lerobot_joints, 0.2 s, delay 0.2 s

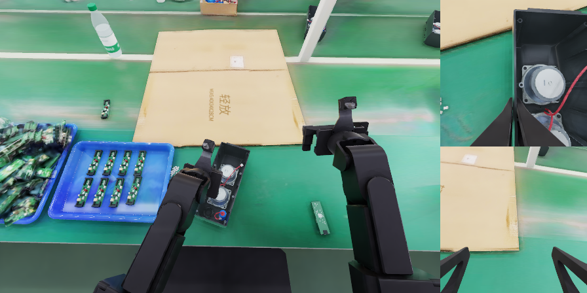R joints 5 9 -2 -111 -3 1 50, 527 -257 162, 84 -5 -55, 1 -99 11, 99. L joints -10 -1 -22 105 0 2 -61, 435 53 58, 53 -24 -81, -33 -94 5, 4. Torso joints 32. Base. Camera 219 25 597, 50 0 -87, 0 -100 0
{"right_j1.pos": 4.9, "right_j2.pos": 9.1, "right_j3.pos": -2.3, "right_j4.pos": -111.3, "right_j5.pos": -3.2, "right_j6.pos": 1.4, "right_j7.pos": 49.9, "right_grip.pos": 99, "left_j1.pos": -9.7, "left_j2.pos": -1.1, "left_j3.pos": -21.9, "left_j4.pos": 105.4, "left_j5.pos": 0.3, "left_j6.pos": 2.3, "left_j7.pos": -60.5, "left_grip.pos": 4, "t1.pos": 32.0, "forward.pos": 0.0, "left.pos": 0.0, "turn_left.pos": 0.0}

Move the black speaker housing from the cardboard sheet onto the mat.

{"right_j1.pos": 4.9, "right_j2.pos": 9.1, "right_j3.pos": -2.3, "right_j4.pos": -111.3, "right_j5.pos": -3.2, "right_j6.pos": 1.4, "right_j7.pos": 49.9, "right_grip.pos": 99, "left_j1.pos": -9.9, "left_j2.pos": -1.6, "left_j3.pos": -22.1, "left_j4.pos": 104.1, "left_j5.pos": 1.1, "left_j6.pos": 3.2, "left_j7.pos": -58.7, "left_grip.pos": 0, "t1.pos": 32.0, "forward.pos": -0.1, "left.pos": 0.0, "turn_left.pos": 0.0}
